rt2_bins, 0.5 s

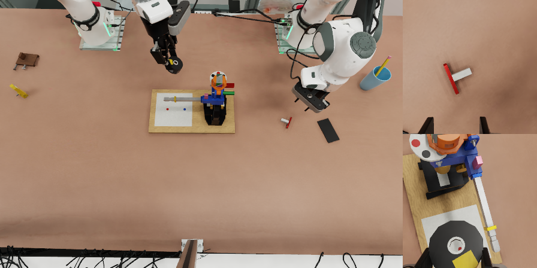R 370 -81 313, 27 20 -94, 94 -27 22, 53. L 433 436 133, 0 -1 -100, -75 -66 1, 50. Camera 840 27 936, -32 0 -95, -1 100 0

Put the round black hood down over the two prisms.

0 138 184 139 169 130 107 218 128 128 128 128 128 128 110
